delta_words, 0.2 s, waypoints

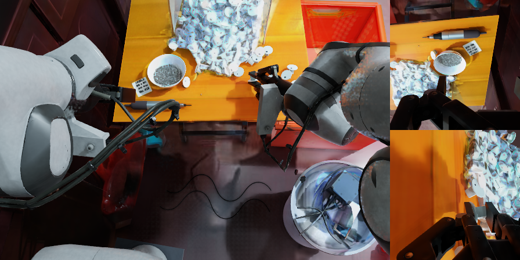R 106 775 486, -51 47 72, 5 -82 57, 23. L -227 534 314, 6 89 46, -99 -1 14, 88. Camera 810, -8 92 39, 100 9 0

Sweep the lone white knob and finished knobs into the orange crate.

R left 3 down 2 away 9 tipleft 1 close 23 L open 1
